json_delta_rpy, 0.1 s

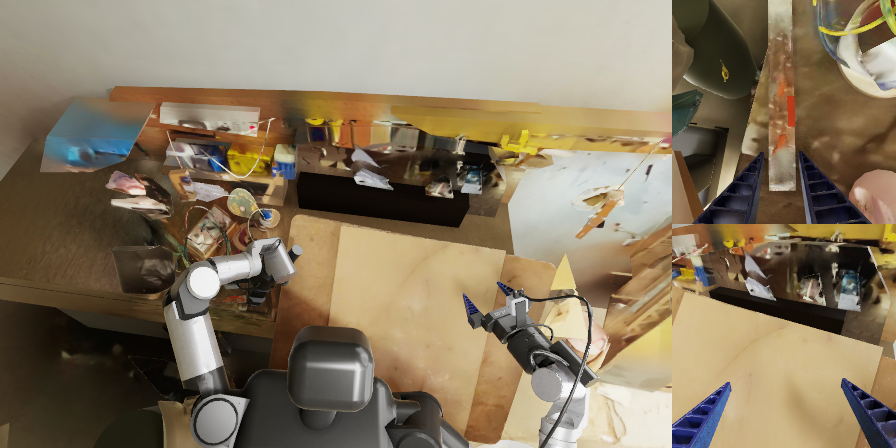R 337 -420 277, 89 36 -26, 38 -93 1, 103. L 383 268 12, -9 49 -87, 99 17 0, 35. Camera -88 -27 1229, 54 1 -84, 5 -100 2

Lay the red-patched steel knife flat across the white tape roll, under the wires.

{"left": {"position": {"x": 0.5, "y": 0.1, "z": 2.2}}}
